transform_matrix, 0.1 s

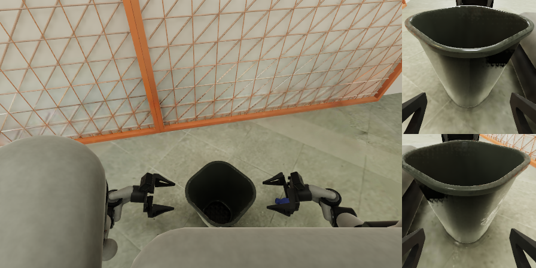R 390 -172 198, 6 97 -23, 100 -6 1, 89. L 386 172 196, 5 -97 -24, -100 -5 1, 89. Base. Camera 65 60 864, 68 1 -73, 0 -100 -1
right matrix: 0.007 0.998 0.058 0.390 0.234 -0.058 0.970 -0.172 0.972 0.007 -0.234 0.198; gripper: 0.089
left matrix: 0.025 -0.999 0.047 0.386 -0.235 -0.052 -0.971 0.172 0.972 0.013 -0.236 0.196; gripper: 0.089
base: 0.000 0.000 0.000

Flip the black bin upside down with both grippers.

right matrix: -0.004 0.999 0.041 0.389 0.218 -0.040 0.975 -0.171 0.976 0.013 -0.218 0.189
left matrix: 0.006 -0.999 0.045 0.390 -0.222 -0.045 -0.974 0.174 0.975 -0.004 -0.222 0.188
base: 0.000 0.000 0.001
